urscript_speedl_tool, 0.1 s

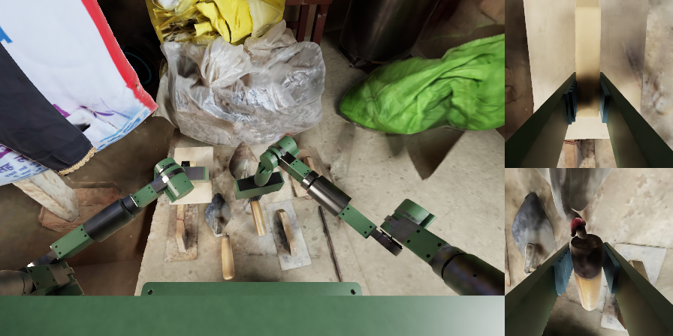R 4 781 428, -14 98 15, 95 9 29, 32. L -224 737 477, -3 90 44, 100 1 4, 19. Base. Camera 875, 0 81 58, 100 0 0

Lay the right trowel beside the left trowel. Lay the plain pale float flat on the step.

speedl(in_tool([-0.035, 0.000, 0.010, 0.04, -0.10, -0.01]), a=5) # right
rq_move(255) # right
speedl(in_tool([-0.007, 0.036, -0.002, -0.01, -0.61, -0.14]), a=5) # left
rq_move(255) # left
set_base([0.000, 0.000, 0.00])
